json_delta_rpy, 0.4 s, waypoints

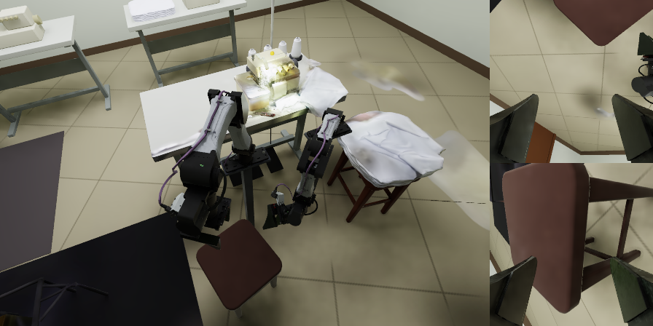R -217 185 -241, 32 74 -59, 23 -66 -71, 87. L -336 410 176, -9 14 -99, 82 -55 -15, 87. Camera -615 403 844, 58 -18 -80, -36 -93 -5

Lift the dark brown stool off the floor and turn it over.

{"right": {"position": {"x": 7.8, "y": 9.5, "z": -41.4}, "rotation": {"roll": 10.5, "pitch": 3.9, "yaw": -1.7}}, "left": {"position": {"x": -55.6, "y": -15.5, "z": -12.4}, "rotation": {"roll": 1.9, "pitch": 2.6, "yaw": 1.7}}}
